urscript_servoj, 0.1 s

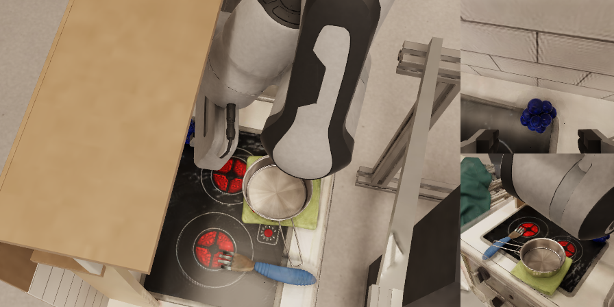R joints -31 35 11 -149 -16 203 27, 455 -88 67, 38 8 -92, 20 -98 0, 66. Camera 332 261 808, 8 -37 -92, -98 -21 0
servoj([-0.5379, 0.6128, 0.2001, -2.5944, -0.2785, 3.5441, 0.4637])
rq_move(39)

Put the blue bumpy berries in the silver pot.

servoj([-0.4801, 0.6597, 0.1764, -2.5257, -0.2315, 3.4790, 0.4487])
rq_move(37)
